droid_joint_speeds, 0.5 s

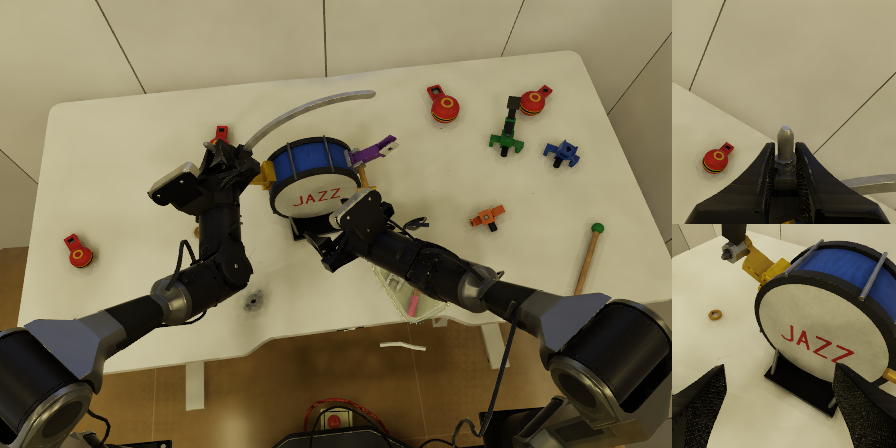R joints 35 97 -44 -25 -19 20, 346 -27 133, 62 61 -50, 67 -74 -5, 80. L joints -42 98 -52 -61 -54 6, 434 139 228, 99 7 -13, 13 -83 55, 14. Camera -7 -15 868, 43 -3 -90, -7 -100 -1

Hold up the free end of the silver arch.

[0.00, 0.00, 0.00, 0.00, 0.00, 0.00, 0.20, -0.07, 0.07, -0.13, -0.16, -0.03, 0.45, 1.00]
